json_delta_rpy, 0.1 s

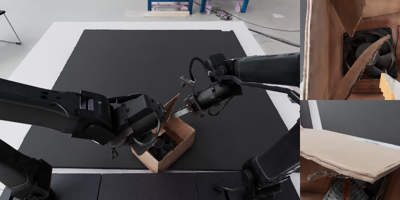R 215 -86 144, -6 80 -60, 82 -30 -48, 0. L 152 1 146, 60 -34 -73, -72 -62 -30, 51. Camera -215 -9 624, 72 0 -69, -1 -100 -1

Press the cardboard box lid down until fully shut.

{"right": {"position": {"x": 8.7, "y": -13.3, "z": 1.3}, "rotation": {"roll": 0.1, "pitch": 0.0, "yaw": 0.4}}, "left": {"position": {"x": -6.0, "y": -6.1, "z": -0.7}, "rotation": {"roll": -0.1, "pitch": -0.1, "yaw": 0.0}, "grip": 0.82}}
